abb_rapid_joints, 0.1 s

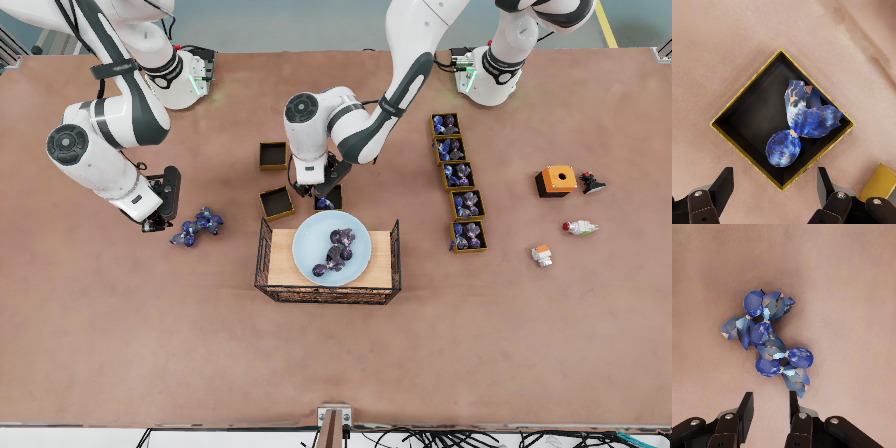R joints 7 8 4 -135 -1 143 -82, 500 -431 117, 0 0 -100, 100 7 0, 33. L joints -52 42 -6 -95 7 135 -108, 368 -43 35, 0 2 -100, 73 -69 -1, 73. Camera 825 29 934, -35 -2 -94, 0 100 -2
T_ROB_R: MoveAbsJ [6.8,8.1,4.1,-134.5,-1.2,142.6,-81.7], vmax, fine, tool0;
T_ROB_R: g_MoveTo 33.4;
T_ROB_L: MoveAbsJ [-52.3,41.8,-6.5,-94.8,6.6,134.7,-108.3], vmax, fine, tool0;
T_ROB_L: g_MoveTo 73.5;

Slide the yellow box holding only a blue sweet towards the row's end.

T_ROB_R: g_MoveTo 32.9;
T_ROB_L: MoveAbsJ [-52.1,44.1,-6.5,-94.1,6.5,137.3,-108.3], vmax, fine, tool0;
T_ROB_L: g_MoveTo 73.2;
